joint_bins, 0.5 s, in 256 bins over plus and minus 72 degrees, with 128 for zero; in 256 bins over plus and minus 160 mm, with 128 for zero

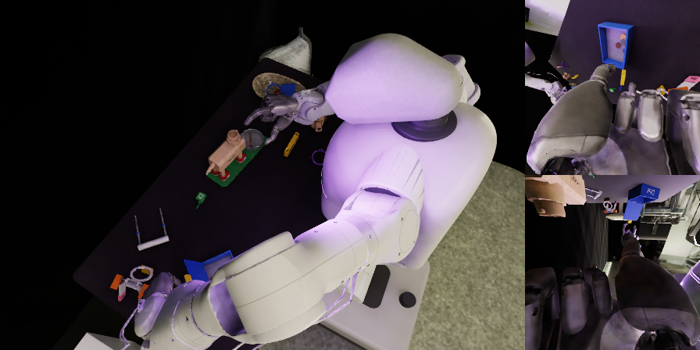R joints 50 -47 15 96 -107 -42 15, 424 -10 211, 27 87 -41, -71 -11 -70, 80, tips -61 -49 201, -59 -145 201, -25 -77 96, -5 -81 91, 14 -87 80. L joints 159 -53 -124 90 -52 -10 36, 322 490 165, -20 -34 -92, 94 20 -28, 44, tips -46 69 199, -45 123 198, -22 72 103, -2 75 100, 16 82 87. Camera 62 534 1045, 27 -43 -86, -85 -53 0

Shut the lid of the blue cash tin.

128 128 128 128 128 128 128 223 128 128 128 128 128 128 128 128 128 128 128 128 128 128 128 125 128 128 132 128 123 125 117 128 128 128 128 128 128 128 128 128 128 128 128 128 128 128
